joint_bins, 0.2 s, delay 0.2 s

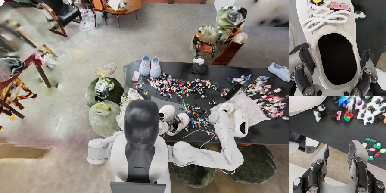R joints 0 7 -6 -93 2 -26 71, 299 -519 125, 7 20 -98, 37 -92 -16, 40. L joints 53 -105 -18 -73 68 8 -49, 305 -295 61, 31 -64 -70, -90 -43 0, 96. Camera -152 -37 1364, 51 2 -86, 3 -100 0

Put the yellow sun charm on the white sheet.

128 101 128 137 139 134 136 85 128 128 128 128 128 128 128 118
